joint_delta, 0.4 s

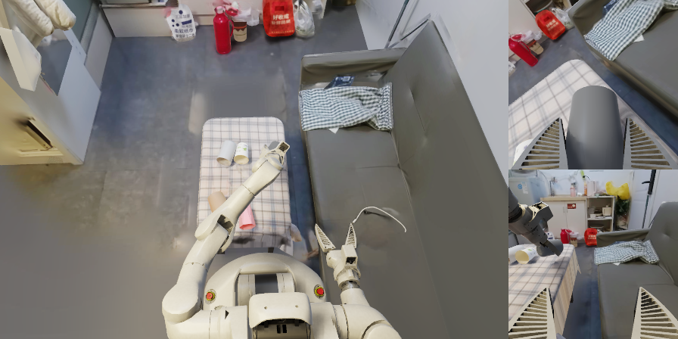R joints -127 9 7 -163 2 -17 10, 339 -262 176, 93 -1 -37, -1 -100 -1, 119. L joints -2 -3 48 -65 -27 69 15, 731 -65 81, 65 -11 -75, -53 -77 -34, 90. Camera -22 60 1354, 47 -2 -88, -4 -100 0

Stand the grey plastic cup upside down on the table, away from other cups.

L287551826516511543172490
